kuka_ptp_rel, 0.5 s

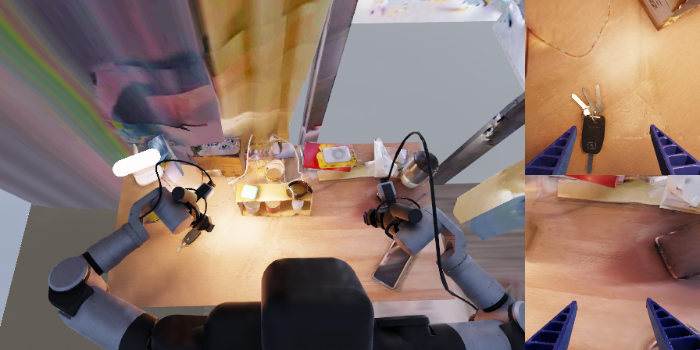R joints -9 -70 8 -127 -54 70 -59, 375 -319 178, 49 9 -87, 18 -98 0, 65. L joints -45 73 -50 -109 71 65 77, 376 253 127, 20 -17 -96, -57 -82 2, 70. Camera 67 40 1239, 39 1 -92, -2 -100 -2

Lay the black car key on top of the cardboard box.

R: GRIP(65.2)
L: PTP_REL {A1 15.71, A2 5.08, A3 2.23, A4 3.99, A5 1.37, A6 -16.27, A7 20.39}
L: GRIP(69.9)
